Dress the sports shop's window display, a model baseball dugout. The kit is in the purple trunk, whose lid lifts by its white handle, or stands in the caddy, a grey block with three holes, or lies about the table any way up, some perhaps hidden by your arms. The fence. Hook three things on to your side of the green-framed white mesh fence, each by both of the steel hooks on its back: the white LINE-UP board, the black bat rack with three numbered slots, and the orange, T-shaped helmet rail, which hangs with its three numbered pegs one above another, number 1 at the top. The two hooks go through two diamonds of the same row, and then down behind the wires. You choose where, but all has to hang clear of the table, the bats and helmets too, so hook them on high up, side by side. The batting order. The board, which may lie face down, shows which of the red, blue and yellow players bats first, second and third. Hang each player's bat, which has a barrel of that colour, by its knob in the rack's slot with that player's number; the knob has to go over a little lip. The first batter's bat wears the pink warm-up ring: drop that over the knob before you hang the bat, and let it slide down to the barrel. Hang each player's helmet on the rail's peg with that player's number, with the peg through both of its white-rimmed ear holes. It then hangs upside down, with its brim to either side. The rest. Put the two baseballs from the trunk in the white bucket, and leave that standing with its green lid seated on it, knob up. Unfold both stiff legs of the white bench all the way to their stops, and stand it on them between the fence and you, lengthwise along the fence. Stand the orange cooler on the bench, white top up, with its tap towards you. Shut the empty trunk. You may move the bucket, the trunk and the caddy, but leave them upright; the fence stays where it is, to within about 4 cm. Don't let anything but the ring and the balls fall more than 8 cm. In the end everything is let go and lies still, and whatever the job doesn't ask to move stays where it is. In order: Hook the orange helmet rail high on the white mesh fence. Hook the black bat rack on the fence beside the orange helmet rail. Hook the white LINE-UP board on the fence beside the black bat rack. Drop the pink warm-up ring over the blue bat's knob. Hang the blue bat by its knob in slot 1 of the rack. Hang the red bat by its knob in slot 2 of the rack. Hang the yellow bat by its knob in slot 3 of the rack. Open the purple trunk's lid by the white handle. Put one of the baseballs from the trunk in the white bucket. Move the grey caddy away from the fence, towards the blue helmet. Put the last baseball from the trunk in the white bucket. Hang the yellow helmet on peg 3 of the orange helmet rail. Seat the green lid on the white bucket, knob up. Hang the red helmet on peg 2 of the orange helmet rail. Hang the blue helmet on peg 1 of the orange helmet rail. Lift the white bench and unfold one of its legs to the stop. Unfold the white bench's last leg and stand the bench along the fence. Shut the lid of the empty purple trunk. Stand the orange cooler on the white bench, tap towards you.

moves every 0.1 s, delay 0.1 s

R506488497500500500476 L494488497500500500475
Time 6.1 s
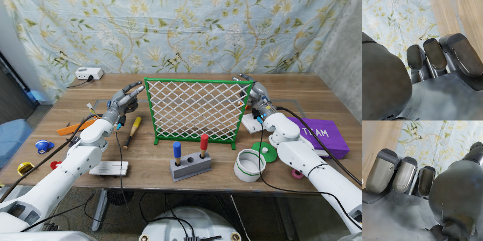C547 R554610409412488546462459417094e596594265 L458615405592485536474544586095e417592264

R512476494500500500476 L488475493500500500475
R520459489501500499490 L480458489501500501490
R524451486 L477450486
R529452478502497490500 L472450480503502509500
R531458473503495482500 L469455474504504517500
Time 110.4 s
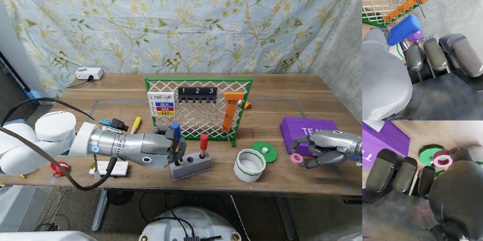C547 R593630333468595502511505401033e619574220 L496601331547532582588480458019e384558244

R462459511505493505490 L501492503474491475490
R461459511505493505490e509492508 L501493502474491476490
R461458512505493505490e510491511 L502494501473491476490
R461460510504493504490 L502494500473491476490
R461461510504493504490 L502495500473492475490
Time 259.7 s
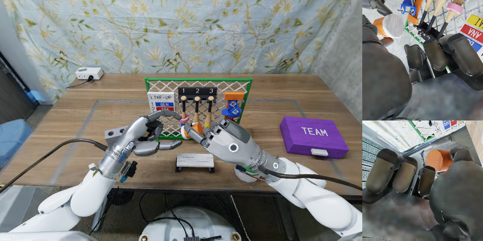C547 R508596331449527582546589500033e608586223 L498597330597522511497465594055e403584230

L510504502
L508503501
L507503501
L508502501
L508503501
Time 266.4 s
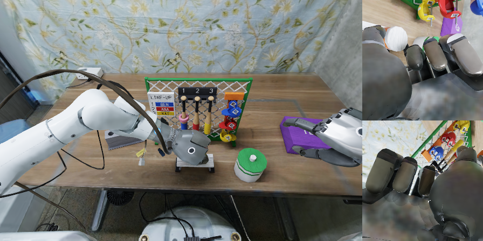C547 R572592322477570568537570440053e621540194 L510631338521570568595502470033e403576277

L498508499
L498509499
L499509500
L499508499
L499505499
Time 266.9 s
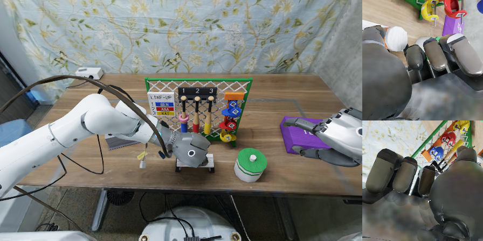C547 R572592322477570568537570440053e621540194 L510634338520570568595502470033e403576277

L499502500
L498502500
L499502501
L499501501
hold
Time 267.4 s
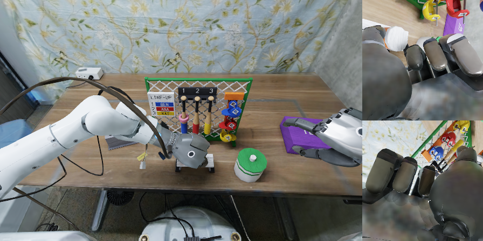C547 R572592322477570568537570440053e621540194 L510635338520571568595502470033e403576276

hold
hold
L500500500500500501525
L500500500500500501525
L501499500501500500521
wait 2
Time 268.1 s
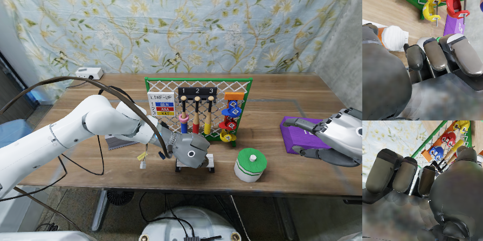C547 R572592322477570568537570440053e621540194 L510635338520571568595502470053e403576277

hold
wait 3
L498497496
L497493492
L490481484
L482471478
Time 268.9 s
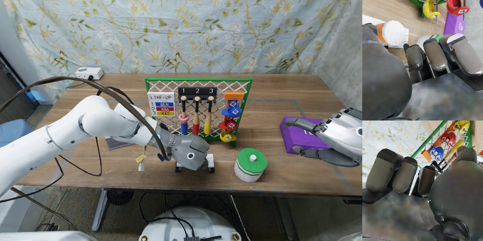C547 R572592322477570568537570440053e621540194 L508632334520571568595502470053e399572273

L464473487
L450480497
L441484504
L443484502
L456487502
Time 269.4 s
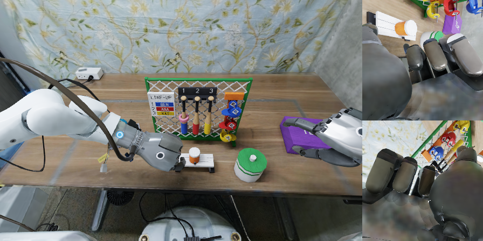C547 R572592322477570568537570440053e621540194 L488623330520571568595502469053e386558264

L469492502e491476483
L485496501e497494490
L494498503
L499498503
L500498502
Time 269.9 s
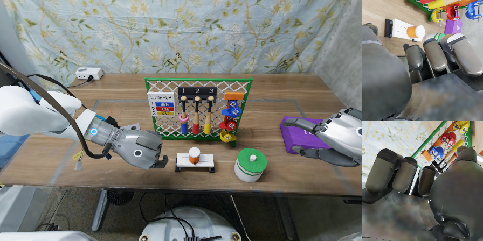C547 R572592322477570568537570440053e621540194 L478620330520571568595503470053e382547257

L500498502
L500498502
hold
hold
hold
hold
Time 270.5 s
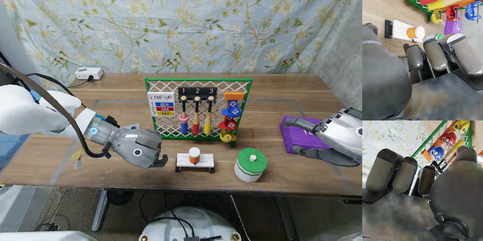C547 R572592322477570568537570440053e621540194 L478620330520570568595503470053e382547257

hold
hold
hold
hold
hold
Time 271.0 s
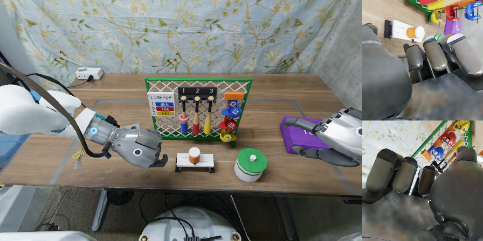C547 R572592322477570568537570440053e621540194 L478620330520570568595502470053e382547257

hold
hold
hold
hold
hold
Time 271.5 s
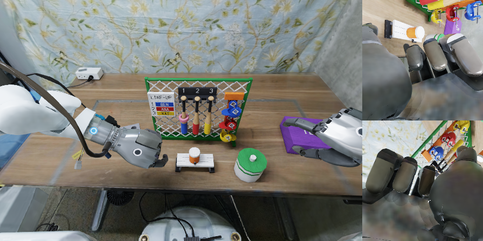C547 R572592322477570568537570440053e621540194 L478620330520570568595502470053e382547257

done
